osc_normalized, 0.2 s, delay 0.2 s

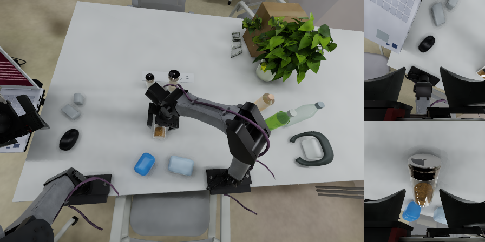R 237 4 42, 11 19 -97, -6 -98 -20, 87. L 163 402 213, 36 20 -91, 49 -87 0, 86. Camera 7 3 707, 36 -14 -92, -5 -99 14

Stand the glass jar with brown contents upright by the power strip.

[-0.002, 0.002, -0.002, 0.000, 0.000, 0.000, -0.99, 0.000, 0.000, 0.000, 0.000, 0.000, 0.000, -1.00]
